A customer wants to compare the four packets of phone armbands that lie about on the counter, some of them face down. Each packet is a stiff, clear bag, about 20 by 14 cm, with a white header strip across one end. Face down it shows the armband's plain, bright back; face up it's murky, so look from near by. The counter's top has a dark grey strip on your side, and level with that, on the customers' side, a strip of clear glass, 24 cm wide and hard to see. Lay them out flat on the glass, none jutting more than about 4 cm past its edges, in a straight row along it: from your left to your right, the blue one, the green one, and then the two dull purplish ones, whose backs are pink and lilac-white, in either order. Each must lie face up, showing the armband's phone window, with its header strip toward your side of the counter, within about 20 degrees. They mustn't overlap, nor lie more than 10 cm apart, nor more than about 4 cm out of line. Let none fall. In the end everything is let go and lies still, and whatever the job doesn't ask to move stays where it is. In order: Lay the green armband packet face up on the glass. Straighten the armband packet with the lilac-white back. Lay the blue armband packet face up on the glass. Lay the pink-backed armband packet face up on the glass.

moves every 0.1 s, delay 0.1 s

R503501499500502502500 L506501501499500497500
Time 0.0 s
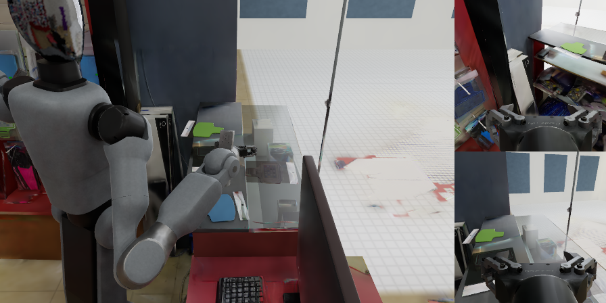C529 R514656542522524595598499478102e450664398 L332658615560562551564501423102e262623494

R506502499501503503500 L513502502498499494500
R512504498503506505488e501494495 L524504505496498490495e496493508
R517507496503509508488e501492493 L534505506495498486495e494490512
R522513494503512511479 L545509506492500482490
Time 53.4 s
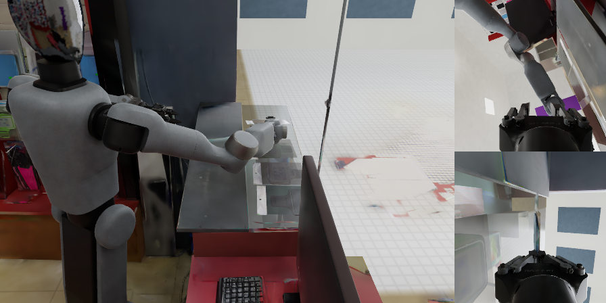C529 R555685646506531595497405531002e509642494 L458653586589494454519595524040e305624596

hold
hold
hold
R502500499
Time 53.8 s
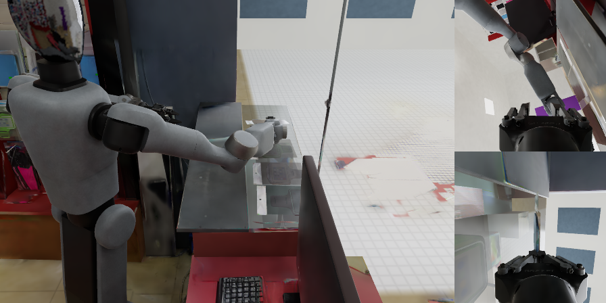C529 R555685646506531595497405531002e509642494 L458653586589494454519595524040e305623596

hold
hold
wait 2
R501503499
R501505499
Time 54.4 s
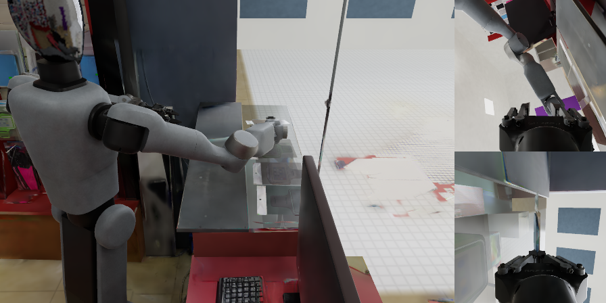C529 R555685646506531595497405531002e509642494 L458653586589494454519595524040e305623596

R501509500499500500514
R499512501499500501507
R499510500496500502519
R499508498494500502514
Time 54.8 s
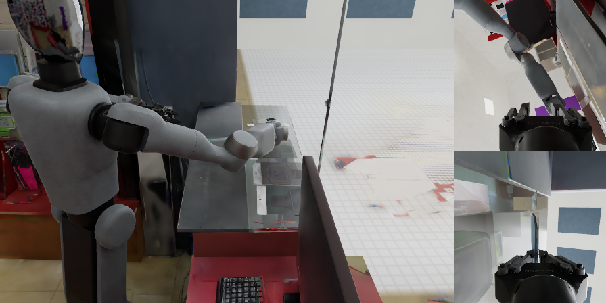C529 R556688645506532594498405533011e509642495 L458653586589494454519595524040e305623596

R500504494490500502518
R499505489486500502511
R500500484489500501509
R499499481493500500505
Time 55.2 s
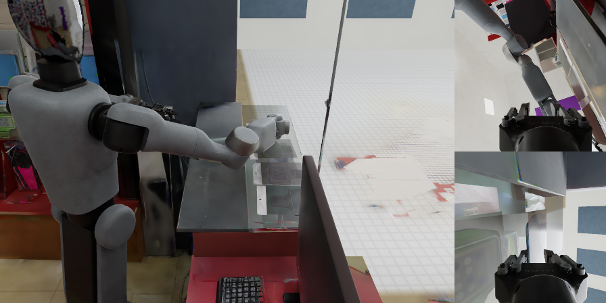C529 R556691641505547588501412547030e510639494 L458653586589494454519595524040e305623596

R499496478497500500506
R498492478
R498490483499500500505
R497489490
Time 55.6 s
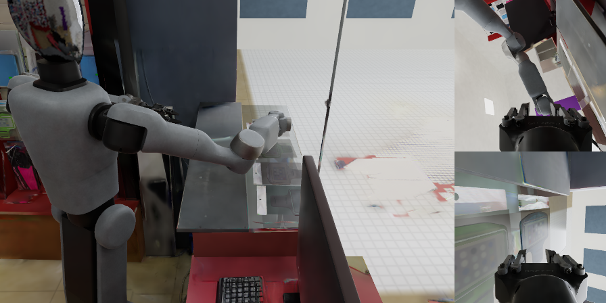C529 R556688633506551586502414551036e514638486 L458653586589494454519595524040e305623596

R495476489
R497466483
R499456481
R497455482
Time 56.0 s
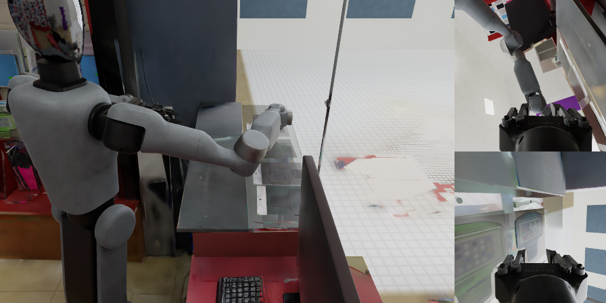C529 R556681628506552586502414551039e517636479 L458653586589494454519595524040e305623596

R496464487
R498475491e502499490
R497490496e500503496
R498498499
